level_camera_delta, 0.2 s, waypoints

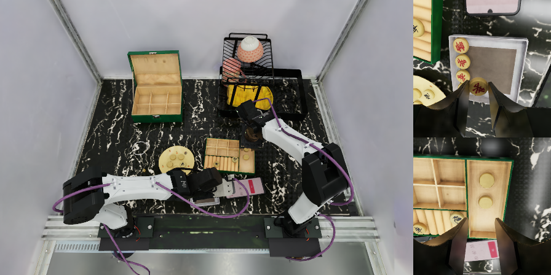R 152 867 459, -2 94 34, 100 4 -5, 37. L -23 891 297, 40 86 32, 12 30 -95, 25. Camera 950, -1 86 51, 100 1 0

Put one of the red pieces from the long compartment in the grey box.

R505521499499503495500 L493507503503500504489
